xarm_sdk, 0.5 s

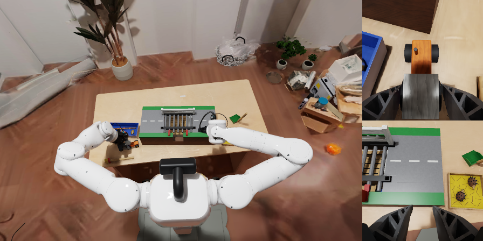R 375 -178 237, 50 -2 -87, -5 -100 0, 27. L 409 331 32, 8 -36 -93, -98 -22 0, 44. Camera -173 -20 1273, 52 0 -86, -4 -100 -2
right.set_servo_cartesian([375.1, -177.9, 237.5, -180.0, -30.1, -2.7])
right.set_gripper_position(280)
left.set_servo_cartesian([409.4, 331.4, 32.3, 179.9, -21.9, -77.2])
left.set_gripper_position(447)

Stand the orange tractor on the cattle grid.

right.set_servo_cartesian([375.1, -177.8, 237.6, -179.9, -30.1, -2.7])
right.set_gripper_position(291)
left.set_servo_cartesian([416.7, 331.4, 84.7, 179.7, -21.8, -77.8])
left.set_gripper_position(320)
